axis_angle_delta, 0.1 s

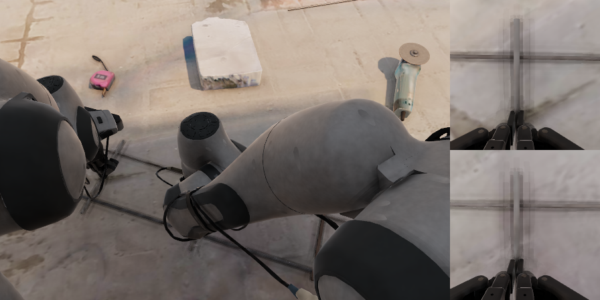R 437 112 25, -1 1 -100, -25 -97 0, 7. L 517 404 21, 0 -1 -100, -25 -97 1, 7. Camera 105 44 848, 52 3 -85, 6 -100 0

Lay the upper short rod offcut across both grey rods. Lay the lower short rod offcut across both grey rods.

right position: 0.6 0.1 -0.1; rotation: -0.78 -0.54 -0.32 1.0; gripper: 0.0
left position: 0.0 0.0 0.0; gripper: 0.0
